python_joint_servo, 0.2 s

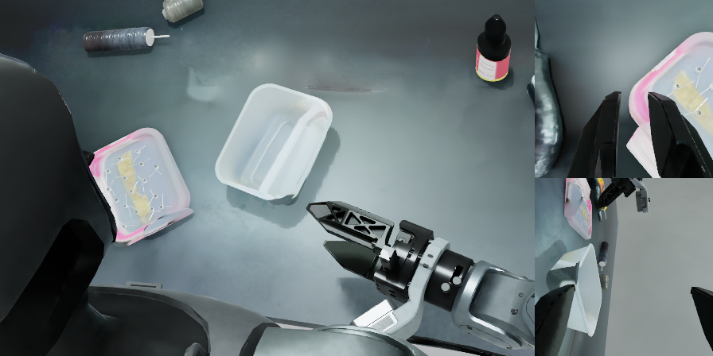R joints -1 -65 30 -10 -65 -35 -41, 159 -83 117, 35 94 -5, 11 1 99, 81. L joints -1 57 8 -21 -58 57 4, 256 244 34, 60 -13 -79, -22 -98 -1, 19. Camera -17 -195 715, 34 27 -90, 14 -96 -23
right.servo_j([-0.022, -1.136, 0.527, -0.182, -1.126, -0.611, -0.710])
right.gripper.move(0.081)
left.servo_j([-0.026, 0.991, 0.144, -0.372, -1.011, 0.992, 0.070])
left.gripper.move(0.019)

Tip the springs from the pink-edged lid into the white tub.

right.gripper.move(0.082)
left.servo_j([-0.026, 0.974, 0.103, -0.339, -0.968, 0.950, 0.046])
left.gripper.move(0.020)
